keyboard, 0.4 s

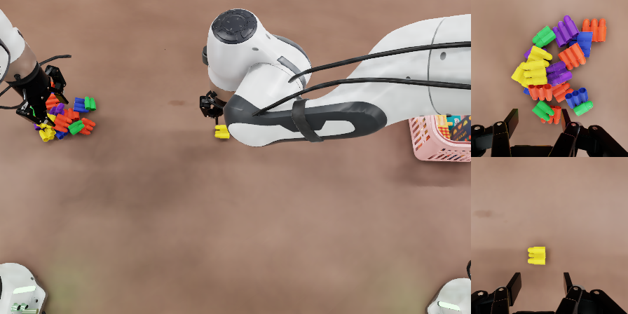R -11 782 419, -4 100 7, 100 4 1, 62. L -451 804 452, 2 100 -5, 32 4 95, 64. Camera 892, 0 93 38, 100 0 0

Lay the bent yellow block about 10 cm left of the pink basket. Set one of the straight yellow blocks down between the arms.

R> a10 f15 s1 x1 L> a25 f1 i1 q3 j1
